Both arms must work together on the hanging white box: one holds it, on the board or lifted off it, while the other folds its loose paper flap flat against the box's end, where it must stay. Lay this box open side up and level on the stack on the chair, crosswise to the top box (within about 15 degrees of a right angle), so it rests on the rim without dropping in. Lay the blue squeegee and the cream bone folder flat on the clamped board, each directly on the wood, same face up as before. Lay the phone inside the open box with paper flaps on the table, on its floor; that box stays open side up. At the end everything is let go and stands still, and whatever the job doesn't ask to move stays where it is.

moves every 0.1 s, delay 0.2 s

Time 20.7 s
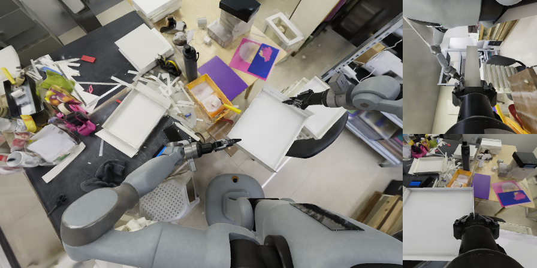C577 R601663325459584536562497578005e681548242 L545660275598500518500600501060e437589213

R500501499500500500495
hold
hold
hold
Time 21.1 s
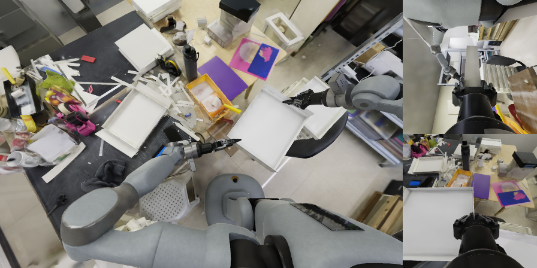C577 R601663325460584536562497578005e681548242 L545660275598500518500600501060e437589213

hold
L500500500500500500525
L500500500500500500525
L500500500500500500523
L500501501500500500508
hold
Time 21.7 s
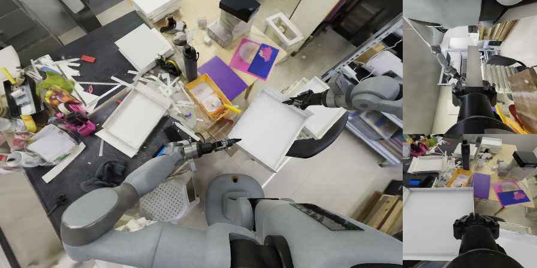C577 R602663325460585536562496578005e681548242 L545660275598500518500600501082e437589214

hold
hold
hold
L492500499
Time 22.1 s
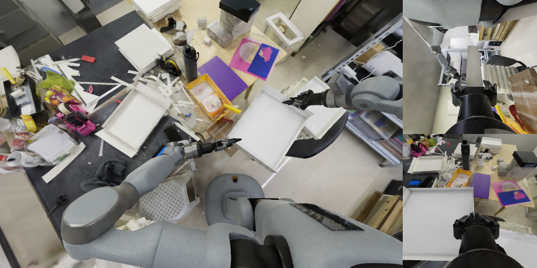C577 R601663325460584536562497578005e681548242 L545660275598500518500600501084e437590212

L484500498
L473502499499499501500
Re493494500 L466503499499498503500
Re492493500 L471502501500497502500e503475509
R508502500500503499495 L471501511499494505500e514418566
